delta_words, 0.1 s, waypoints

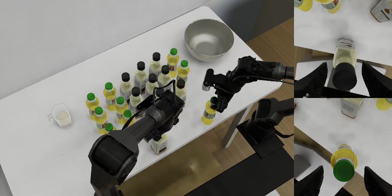R 252 986 588, -24 97 9, 36 0 93, 57. L 49 999 469, -9 99 7, 71 1 70, 58. Camera 1150, 0 86 52, 100 0 0

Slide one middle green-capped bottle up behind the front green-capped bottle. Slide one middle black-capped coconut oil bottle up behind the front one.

R left 45 up 51 away 74 cw 12 open 1 L left 46 up 59 away 83 tipaway 7 cw 27 tipright 2 close 1
